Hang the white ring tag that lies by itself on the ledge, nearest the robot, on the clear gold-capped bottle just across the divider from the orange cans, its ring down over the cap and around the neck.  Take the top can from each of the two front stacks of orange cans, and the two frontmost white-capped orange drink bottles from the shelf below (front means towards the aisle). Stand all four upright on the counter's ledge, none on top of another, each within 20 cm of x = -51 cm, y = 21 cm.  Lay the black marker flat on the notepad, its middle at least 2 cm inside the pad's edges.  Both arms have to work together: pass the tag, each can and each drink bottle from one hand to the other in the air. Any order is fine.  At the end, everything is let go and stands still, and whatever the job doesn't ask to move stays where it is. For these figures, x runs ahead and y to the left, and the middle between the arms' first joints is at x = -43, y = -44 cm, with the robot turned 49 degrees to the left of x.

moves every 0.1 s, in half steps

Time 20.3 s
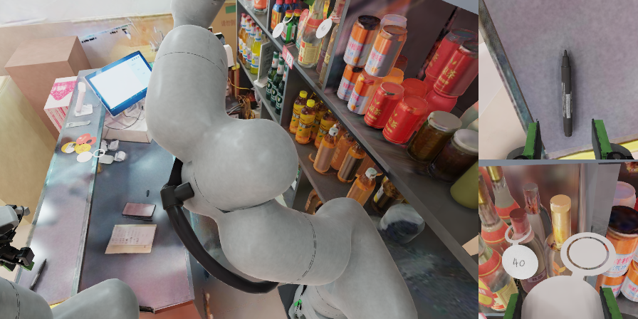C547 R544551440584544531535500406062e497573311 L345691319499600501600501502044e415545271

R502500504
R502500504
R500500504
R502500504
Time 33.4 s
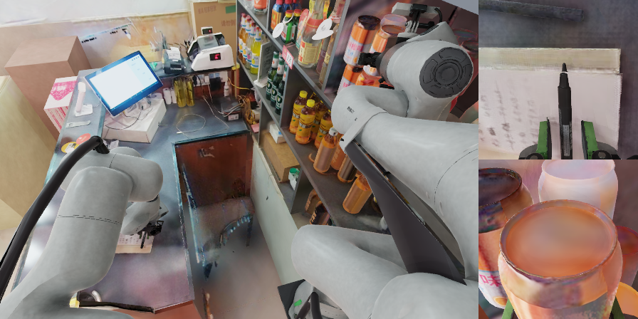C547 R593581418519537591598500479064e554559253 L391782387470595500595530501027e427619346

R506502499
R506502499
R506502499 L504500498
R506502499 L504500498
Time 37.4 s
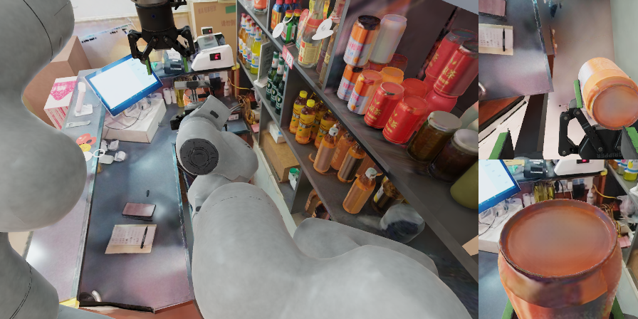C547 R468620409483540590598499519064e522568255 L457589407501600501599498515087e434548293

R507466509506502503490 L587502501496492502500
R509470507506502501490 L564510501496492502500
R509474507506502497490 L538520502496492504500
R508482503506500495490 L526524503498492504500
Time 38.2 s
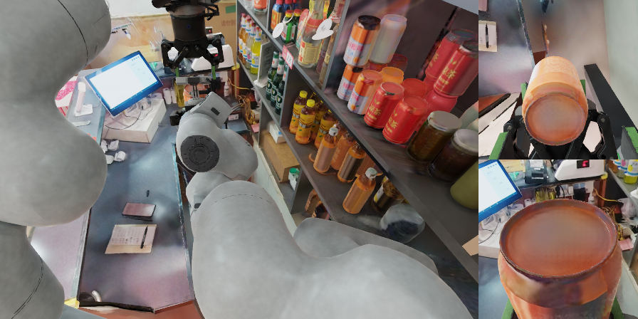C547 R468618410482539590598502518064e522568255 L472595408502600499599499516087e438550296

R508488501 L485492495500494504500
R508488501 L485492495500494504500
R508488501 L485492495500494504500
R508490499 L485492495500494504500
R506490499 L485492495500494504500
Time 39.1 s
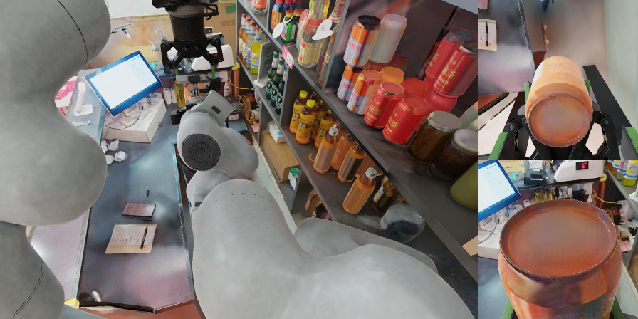C547 R469617410483539591598501519064e522568255 L471595408502600499598499518087e438550296

R502496496 L489492493
R504496496 L489492493
R504496496 L489492493
R504496496 L489492493
R504496496 L489492495
R504496496 L489496495
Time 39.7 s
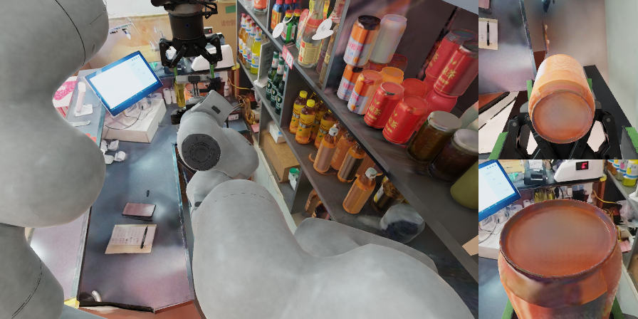C547 R469617410483539591598500519064e522568255 L471594408501600500598499519087e438550296

R502496496 L494498499
R502496496 L496500498
R502496496 L496502500
R502496496 L496502500
R502496496
R502496496
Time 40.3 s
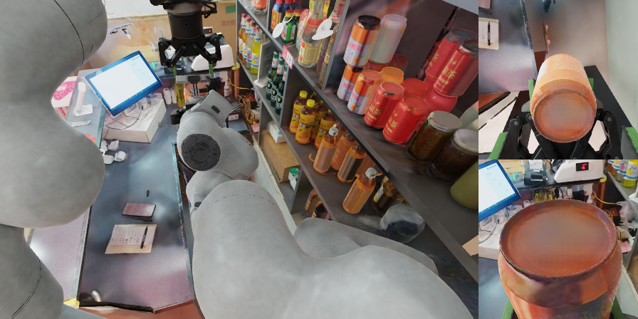C547 R469616410483538591598500519064e522568255 L470593407501600500598499519087e438550296

R504498498
R504500498
R504502500
R506504499
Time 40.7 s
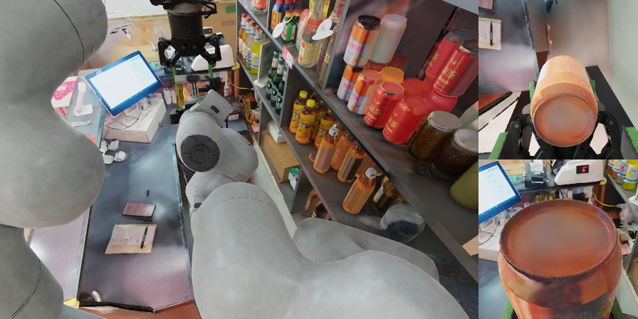C547 R469615410483537591598500519064e522569254 L470594407500600500598500519087e438550296

R506506499
R506506499
R506506499 L500514500
R506506499 L500526500
R506506499 L500538500
R506506499 L500544500
R504506500 L500546500
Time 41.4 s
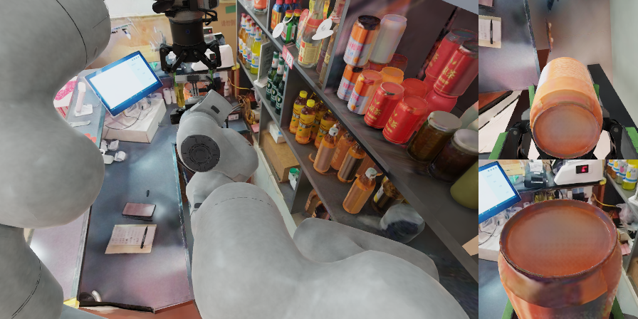C547 R469616410483538591598500519064e522569254 L470598407499600498598501519087e438550296

R504504500 L500544498
L500540496
L499536494
L497524494
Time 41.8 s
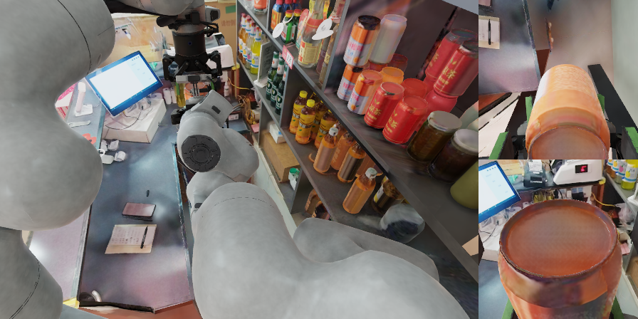C547 R469616410483538591598500519064e522569254 L470604407499600498598501519087e437549295

L498512496
L498504496
hold
L500498500506502497460
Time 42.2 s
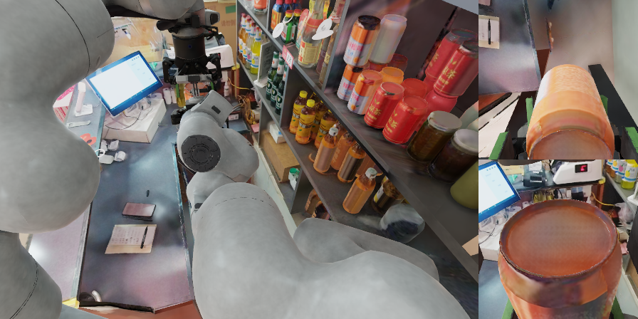C547 R469616410483538591598500518064e522569254 L470605407499600498598501519086e437549294

L500500500506502497460
L500500500504502498460
L500502500504500498476
L500502500504502498479
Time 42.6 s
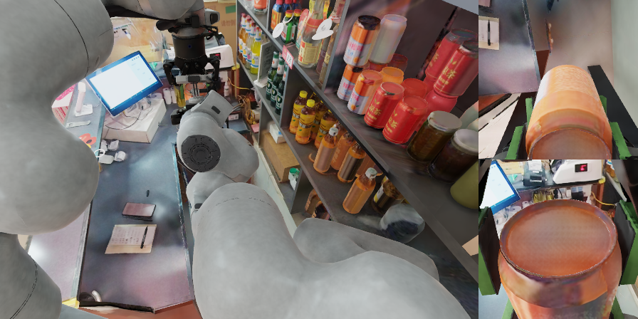C547 R469616410483538591598500518064e522569254 L470605407499600498598501519065e437549294

L500502500504502498479
L500502500504502498479
hold
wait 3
R498500500500500500524
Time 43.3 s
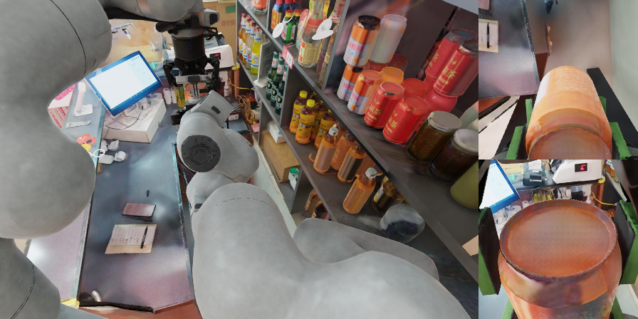C547 R469616410483538591598499518064e522569254 L470605407500600500598500519065e437548293

R500500500500500502524
R500500502500500502524
R498502500500500500515
R496506498 L504490502
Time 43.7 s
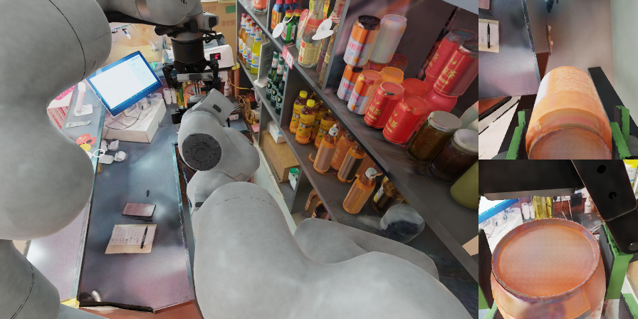C547 R470615410484538591598500518088e522569254 L469607407500600499598500518065e437548292

R494510497 L504486502
R494510497 L504488502
R494510497 L504490502
R494510497 L504492504
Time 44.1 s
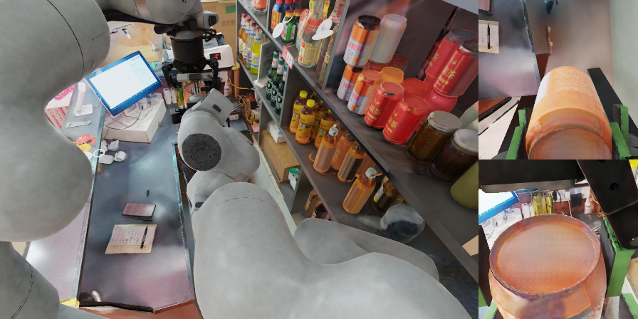C547 R470615410483537591598500518088e522569254 L469606406500600500598500518065e437548292

R494510497 L504494504
R494510499 L504494504
R496510498 L506494503
R503510470 L497492530
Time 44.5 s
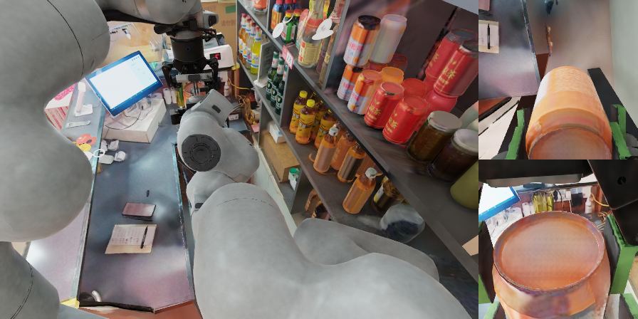C547 R470615410483538591598500518088e523569253 L469606407500600500598500518065e436548292

R510508439 L488490558
R555490426500506500500 L443518554500498500490
R605470425500514500500 L404548544
R653448460502520500500 L369580520496496500490
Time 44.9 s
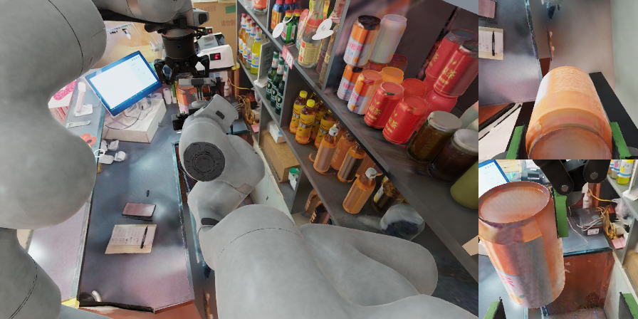C547 R475613401485539591599501516088e531572245 L460608412500600501598500518065e435549294

R678436494504524498500 L351596499
R689434521502526498500 L349602477498494500490
R691438535500526496500 L351600463
R685442537499526494495 L354594453
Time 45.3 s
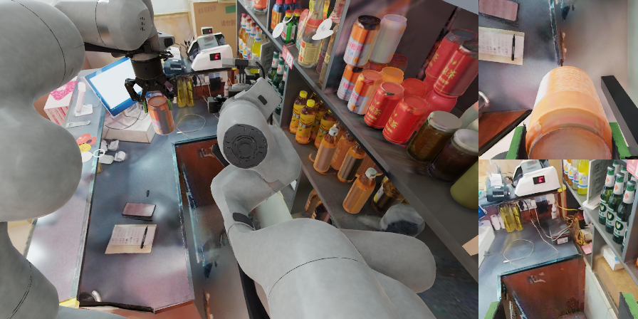C547 R502600403496537593600503503088e540576238 L436624412499600500598501520065e431548293

R681444538497524492495 L356590451500496498490
R681444538497524492495 L358588452
R683442539497526490500 L359590456
R683442541497526490500 L359592460500496498490
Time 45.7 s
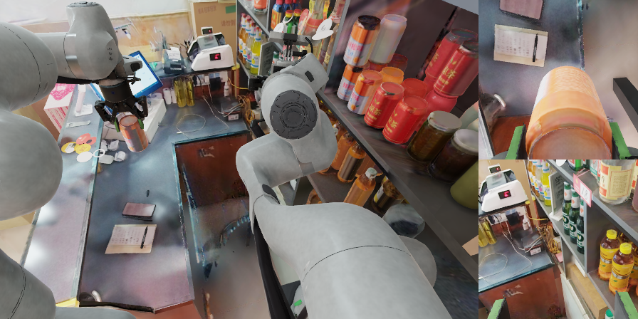C547 R528590408507537593599505491083e541576238 L411638406499600500598501522065e427547290

R679442542497526488500 L361592462
R663450537497522488500 L360592464500496498490
R645462537495518490500 L360594470
R628484535493512491500 L359598476500496496490
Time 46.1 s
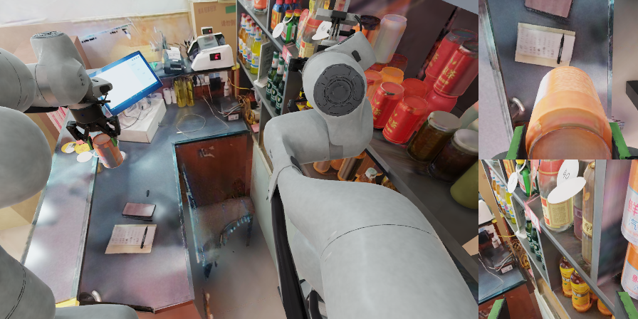C547 R553580411518535592598504480083e538574240 L388651400499600500597501523065e423548291

R617502538491506491500 L359602480500494496490
R603512540491502493500 L358604485500494498490
R593514541491500493500 L356604485
R585514540493498493500 L366596486
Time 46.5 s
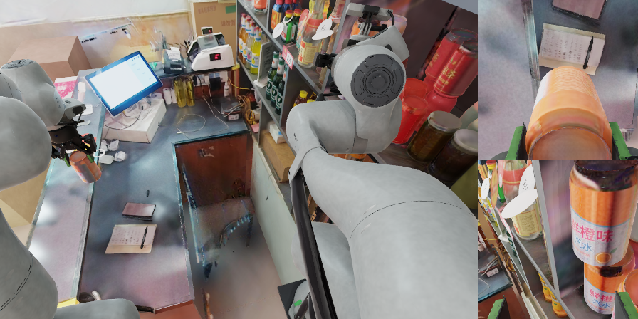C547 R568580412520536591597504477083e540570243 L365666395499600500597501525065e417551298

R579512540493498493500 L374588487
R570512537495498492500 L391574491500496498490
R562512536495496492500 L401562494
R540514534495496490500 L409556495
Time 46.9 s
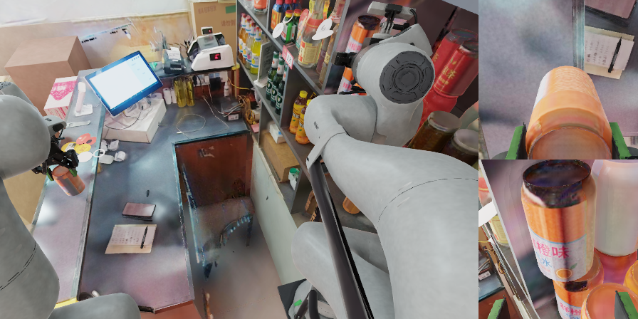C547 R579580414521536591597504476083e544566246 L348677389499600500596501526065e411556304

R521514530495496492500 L411554491
R505512530495496492500 L423546494
R501512526495496492500 L433540495
R501512526495496490500 L458528504
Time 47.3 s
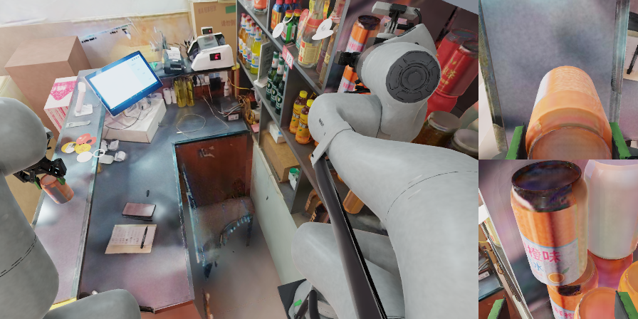C547 R580580414521536591597504476083e545565247 L337684386499600500596501527065e406559307

R502512524495496490500 L477516512
R502512524495496492500 L492508517
R502512524495496492500 L496504519
R502512524495496492500 L498504516
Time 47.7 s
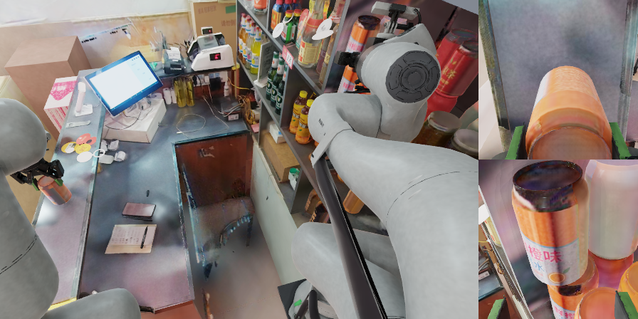C547 R580580414520536591597504477083e545565247 L335684386499600500596501527065e405560308

R502512524495496492500 L498504516
R504512524495498492500 L499506514
R504512524495498494500 L499506514
R504510520496498496500 L499506514
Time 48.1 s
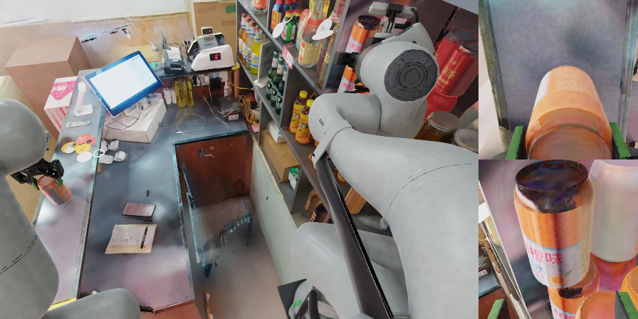C547 R580580416520537591597502477083e546564248 L335684386499600500596501527065e405560308

R504508516 L499506514
R503506512 L499506514
R501506510 L499506512
R501508508 L499506508
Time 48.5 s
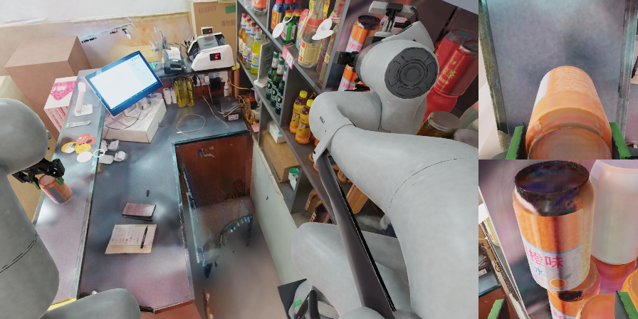C547 R580580416520537591597501478083e546563249 L335685387499600501596500527065e405561309

R501508508 L498504504
R501508508
R501508508 L500498496
R501508508 L500496496
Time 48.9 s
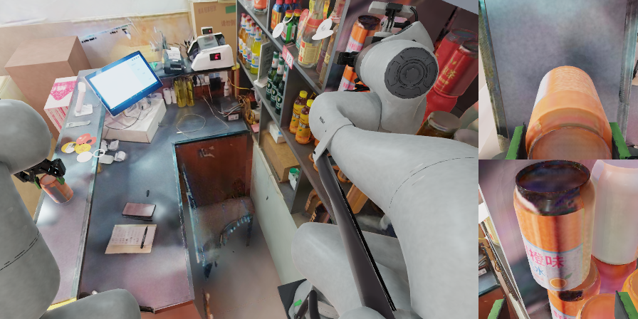C547 R580581417520537591598501478083e546563249 L335686388499600500596500527065e405562311

R503506508 L501494494
R503504506 L501496494
R502502504 L501496494
L501496494
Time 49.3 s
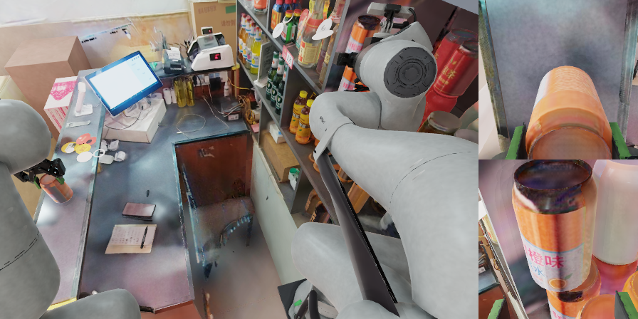C547 R580581417520538590598500478083e546562250 L335686388499600500596500527065e405562311

L501496494
L503496494
L504496496
L504496496
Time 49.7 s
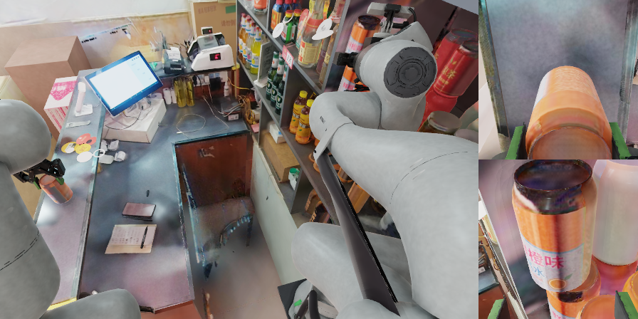C547 R580581417520538590598500478083e546561251 L335686388500600500596500527065e405562311

L504496498
R502498518 L502508498
R504496538 L502520498
R507498552 L502532496
R510500561 L502538498
R513502563 L498530500
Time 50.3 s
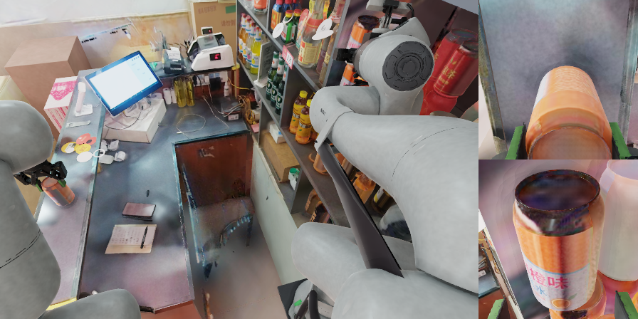C547 R581581423520537591598500479083e548557256 L336689387501600499596500527065e404563312

R515502563 L498520502
R514500559 L498508504
R516500555 L498506502
R514498537 L498506502
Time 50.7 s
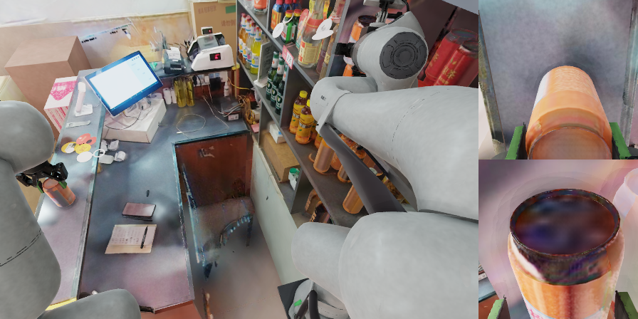C547 R582581431519538591598501480083e550552265 L335690387501600499596500527065e404564313

R512498521 L498506502
R509496507 L498506502
R506496499 L498506502
R506496497500504498462 L500506502502500500522
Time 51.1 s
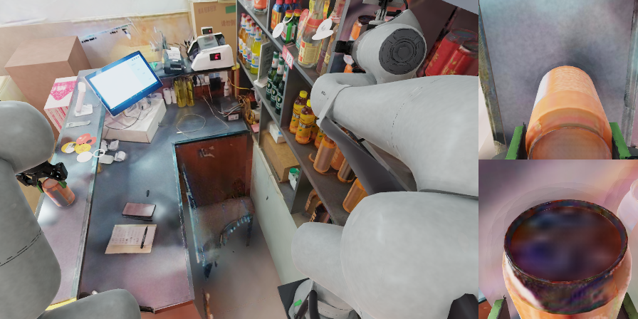C547 R583581434519538591598501480082e551550268 L335690388500600499596500527065e404564313

R506496495500504498462 L502506500502500500522
R506498495500504498464 L504504498500500500522
R506498495500504498479 L504506498500500500514
R504498496500504498481 L506506495
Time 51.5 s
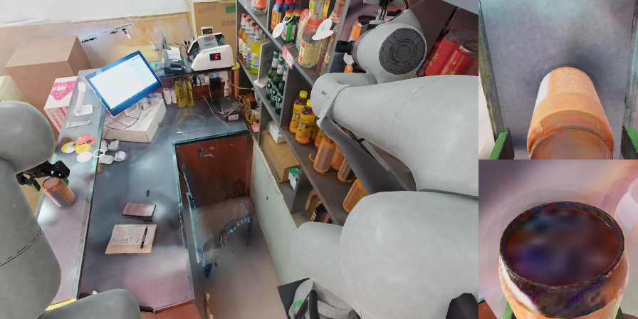C547 R583581434519538591598501479064e550550269 L335690388500600500596500527086e404564313

R504498496500504498481 L506506495
R504498496500504498481 L506506495
R504498496 L506506495
R504498496 L506506495
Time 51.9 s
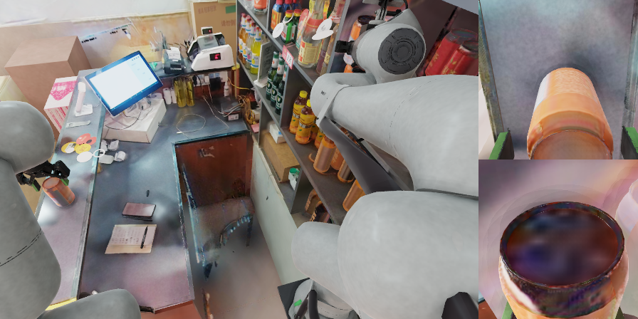C547 R583581434519538590598500479064e550550269 L335690388500600500596500527087e404564313

R504498496 L505506493
R504498496 L503506494
R502498496 L501506492
R499486490 L501474494
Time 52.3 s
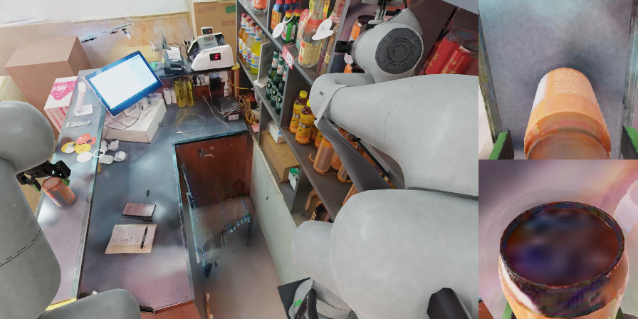C547 R583581434521538590598499478064e548550269 L335691388500600500596500527087e404563312

R496472484 L501442494
R486472463 L510398495
R476470442 L517362494
R457472430 L554344496496502500500
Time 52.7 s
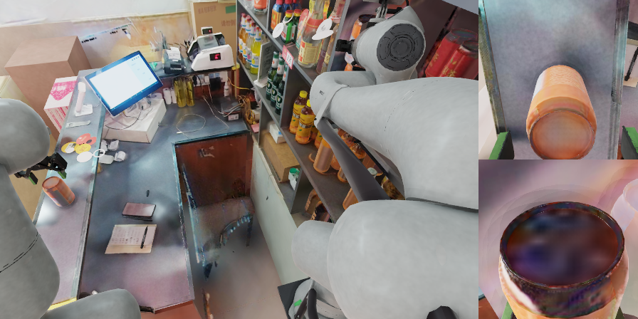C547 R583580431521539590597499477064e547552266 L336679390501600502597498526087e406560308

R439480420 L586342499
R412492427 L617348504494502503500
R393500437 L635358504494502503500
R382506448504498502490 L641364500494502503500
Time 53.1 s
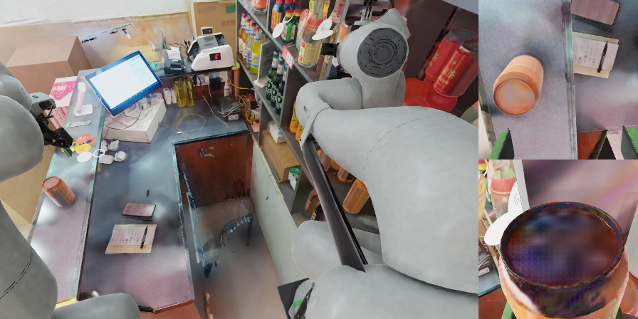C547 R569579424520539590598499479064e542558256 L353656395502600503597497524087e413552298

R383510456 L638368496492502505500
R381518462504496502490 L632368492492500505500
R380524464504494504490 L628368495493500507500
R368534463504488504490 L624366497495500507500
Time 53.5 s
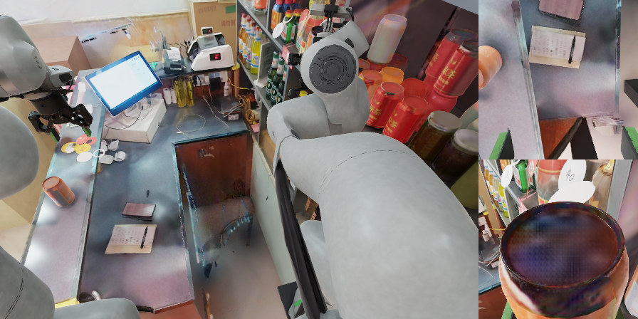C547 R550584421518539590598498482064e536564251 L376637398504600502598496521087e420547289

R355542463504484504490 L621362504495500507500
R341548462505480506490 L617362506495500509500
R335550461505478506490 L614362510495500509500
R335548463507476505490 L612364513493500511500
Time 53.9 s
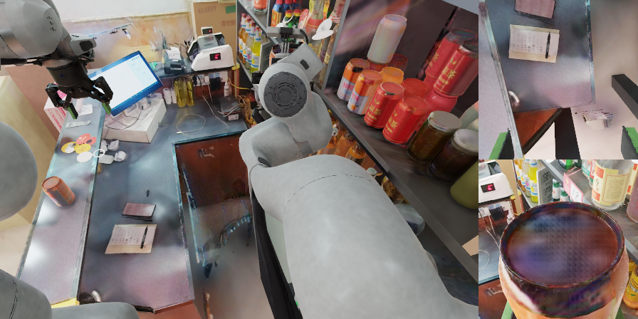C547 R525595418509540591600497491065e534567249 L397617401505600502598495519087e424545284

R338546467507476505490 L610364515493498511500
R340546470507476507490 L612366517495498511500
R339548474507476507490 L613370519495498511500
R335548479505476510490 L615390520495496511500
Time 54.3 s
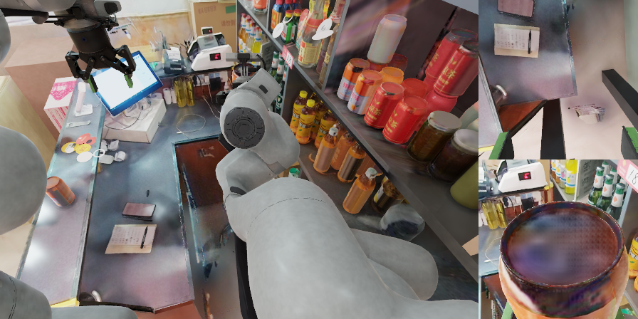C547 R500606413499539592600496503065e530569249 L419597403504600502599495516087e427545284

R334546485503476510490 L617410522495496511500
R346534492503478510490 L617440522495494511500
R357524499503480510490 L615462520495494511500
R390508503503484510490 L614482516495494511500
